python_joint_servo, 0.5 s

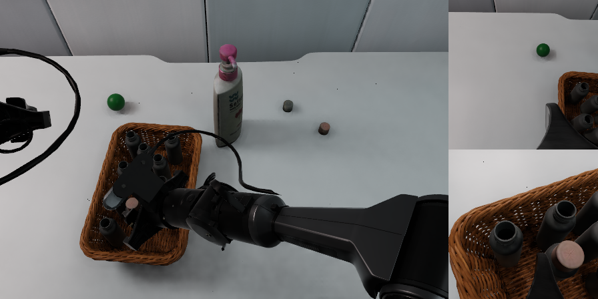R joints 60 118 -71 0 2 -2, 267 161 115, 36 65 -67, 87 -49 -1, 41. L joints 1 63 -55 -1 36 0, 317 296 303, 70 4 -71, 6 -100 0, 33. Camera 3 2 696, 55 1 -84, 0 -100 -1
right.servo_j([1.043, 2.051, -1.246, 0.001, 0.041, -0.039])
right.gripper.move(0.041)
left.servo_j([0.018, 1.105, -0.964, -0.022, 0.627, -0.003])
left.gripper.move(0.033)

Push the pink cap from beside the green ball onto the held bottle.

right.servo_j([1.042, 1.844, -1.176, -0.007, 0.232, -0.037])
